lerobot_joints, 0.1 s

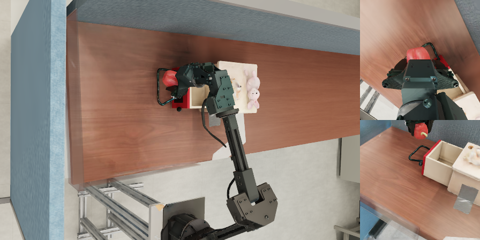R joints 10 31 -21 0 77 -47, 417 74 120, 2 -1 -100, 83 -55 2, 48. Camera 356 493 762, -5 -55 -83, 1 -83 55
{"j1.pos": 10.1, "j2.pos": 30.6, "j3.pos": -20.6, "j4.pos": 0.2, "j5.pos": 77.1, "j6.pos": -46.6, "grip.pos": 91}

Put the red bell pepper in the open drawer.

{"j1.pos": 5.1, "j2.pos": 27.9, "j3.pos": -18.7, "j4.pos": 0.4, "j5.pos": 78.1, "j6.pos": -52.7, "grip.pos": 12}
